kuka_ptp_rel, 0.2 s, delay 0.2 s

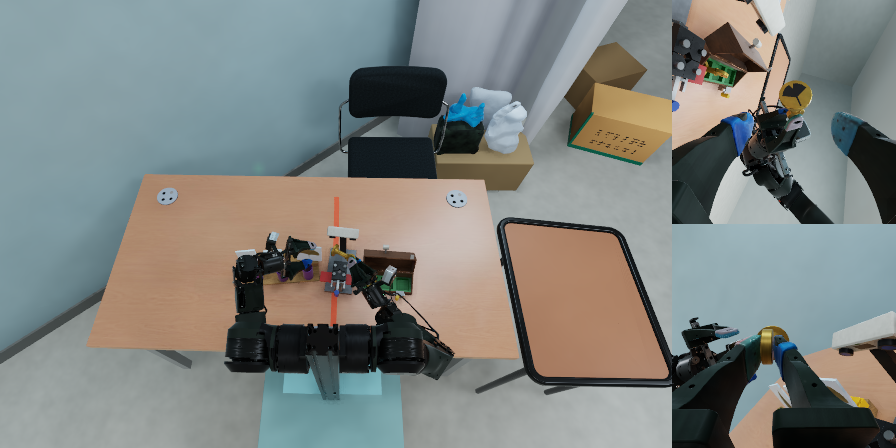R joints 7 32 -50 75 57 37 48, 304 -66 257, 74 53 40, 64 -41 -64, 8. L joints -11 -11 -10 95 -82 29 80, 317 58 270, 39 -87 -31, 27 -22 94, 63. Camera -179 -37 1311, 50 2 -87, 1 -100 -1

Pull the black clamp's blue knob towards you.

R: PTP_REL {A1 0.23, A2 -0.13, A3 -0.19, A4 -0.20, A5 0.11, A6 0.28, A7 -0.12}
R: GRIP(0.0)
L: PTP_REL {A1 -0.09, A2 0.08, A3 -0.10, A4 -0.46, A5 -0.56, A6 -0.10, A7 0.23}
L: GRIP(63.5)
